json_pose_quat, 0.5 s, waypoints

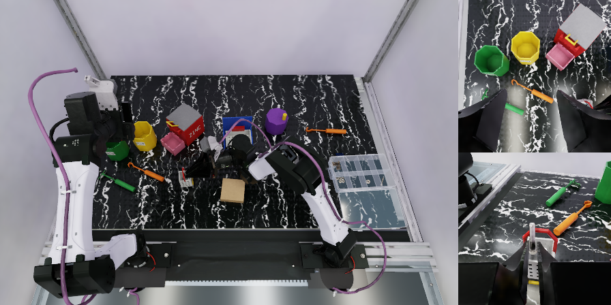R 248 156 92, -30 95 4, 95 30 0, 5. L 299 326 289, 81 0 -58, 0 -100 0, 61. Camera -176 11 952, 51 1 -86, 0 -100 -1
{"right": {"position": [0.248, 0.156, 0.092], "rotation": [0.583, -0.410, -0.557, -0.427], "gripper": 0.005}, "left": {"position": [0.299, 0.326, 0.289], "rotation": [0.001, 0.889, 0.002, 0.458], "gripper": 0.061}}

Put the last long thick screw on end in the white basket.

{"right": {"position": [0.249, 0.156, 0.089], "rotation": [0.580, -0.415, -0.556, -0.427], "gripper": 0.000}, "left": {"gripper": 0.062}}
